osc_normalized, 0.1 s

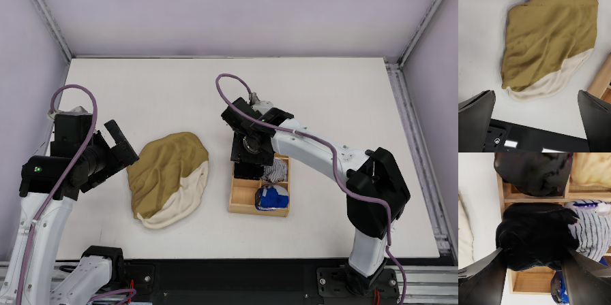R 295 -37 102, 43 2 -90, -9 -99 -7, 51. L 214 278 221, 64 3 -77, 43 -84 32, 86. Camera -171 13 947, 50 1 -87, 2 -100 0

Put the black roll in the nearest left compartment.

[-0.026, -0.009, 0.091, 0.042, -0.040, 0.002, 0.76, 0.000, 0.000, 0.000, 0.000, 0.000, 0.000, -1.00]
